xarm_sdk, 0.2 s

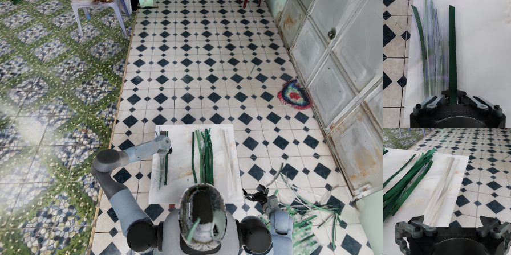R 293 -333 126, 77 21 -60, 25 -97 -2, 103. L 569 180 25, 25 0 -97, 0 -100 0, 15. Camera -99 38 1385, 54 -2 -84, -3 -100 1
right.set_servo_cartesian([293.1, -332.7, 125.8, -177.7, -52.9, 12.7])
right.set_gripper_position(850)
left.set_servo_cartesian([568.9, 179.8, 25.4, -179.9, -14.5, 0.0])
left.set_gripper_position(126)

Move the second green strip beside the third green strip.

left.set_servo_cartesian([569.6, 175.7, 28.3, -180.4, -14.6, 0.1])
left.set_gripper_position(73)
